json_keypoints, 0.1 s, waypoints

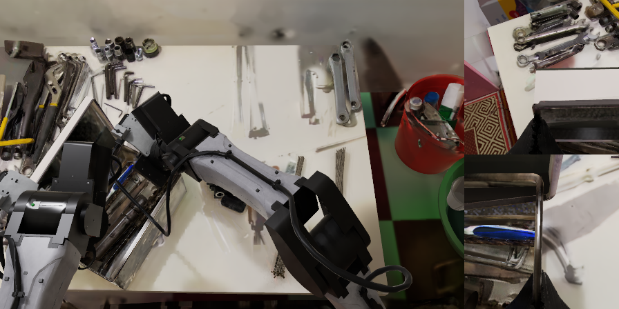R 393 202 64, 27 53 -81, 88 -47 -1, 2. L 216 336 198, 21 69 -69, 92 -38 -9, 2. Camera -6 11 855, 46 2 -89, 0 -100 -3
{"right": {"points": [360.2, 138.8, 160.5, 383.0, 207.2, 63.9, 402.7, 196.6, 63.6]}, "left": {"points": [190.3, 253.7, 280.7, 226.3, 332.3, 196.7, 205.6, 340.7, 198.6]}}

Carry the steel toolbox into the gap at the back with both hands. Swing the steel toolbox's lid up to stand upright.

{"right": {"points": [359.2, 138.6, 160.0, 384.1, 206.7, 63.9, 401.6, 197.1, 63.7]}, "left": {"points": [182.3, 250.1, 286.0, 218.8, 326.7, 200.6, 200.4, 334.4, 201.9]}}
